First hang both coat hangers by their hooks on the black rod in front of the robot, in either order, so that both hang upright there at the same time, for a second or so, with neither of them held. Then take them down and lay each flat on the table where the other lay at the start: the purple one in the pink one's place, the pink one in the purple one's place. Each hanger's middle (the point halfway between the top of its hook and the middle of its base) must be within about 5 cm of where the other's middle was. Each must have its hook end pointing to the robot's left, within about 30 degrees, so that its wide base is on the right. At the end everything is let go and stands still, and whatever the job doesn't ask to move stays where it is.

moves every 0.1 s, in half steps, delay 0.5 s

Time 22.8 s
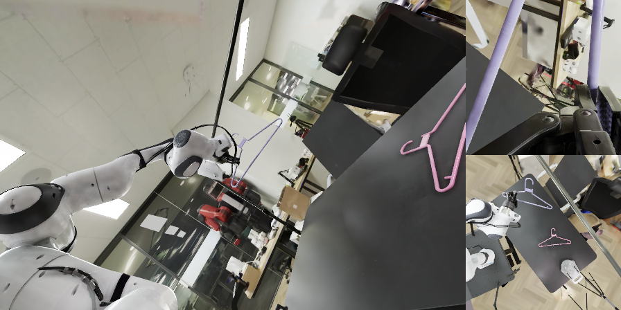C489 R564466464531541585488412547006e443406364

R500460510514500487494
R501476506509500492494
R501482506507500495494
R501486504507500495494
R501486504507500495494
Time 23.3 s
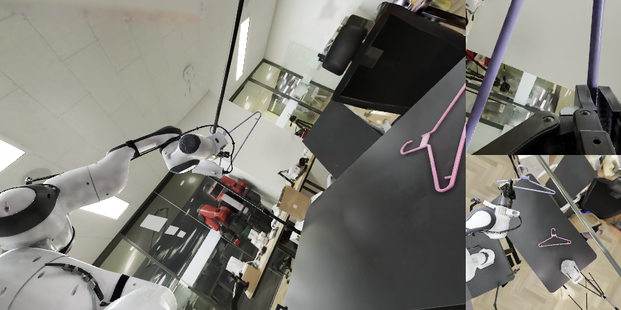C489 R565443470533506594469406517006e442406363

R501490504506500497494
R500494502
hold
hold
hold
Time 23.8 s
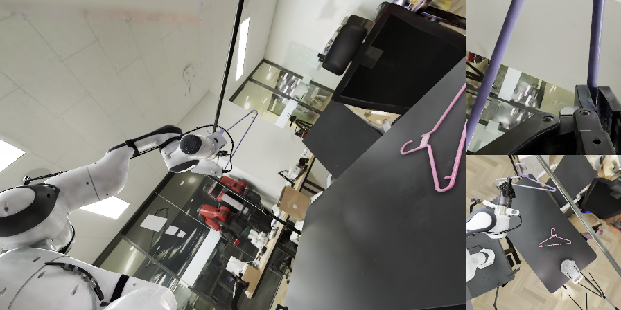C489 R565440471533501594465407513006e442406362

hold
hold
R500498498500492500494
R501494496500484500494
R501490492498468500494
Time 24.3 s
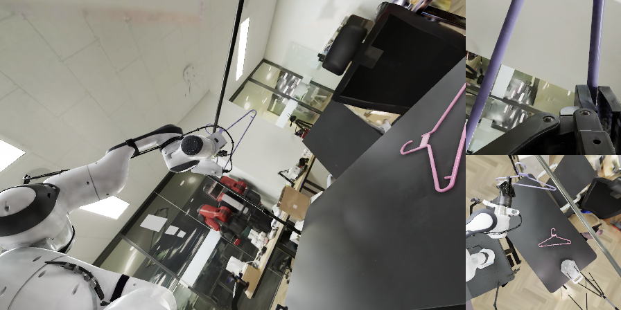C489 R565439471533499594465407512006e443406362

R504486489496454501494
R505484485494444503494
R509482484495438505494
R512482486495436507494
R512482488493434507494
R513484492493436505494
R513486492493440505494
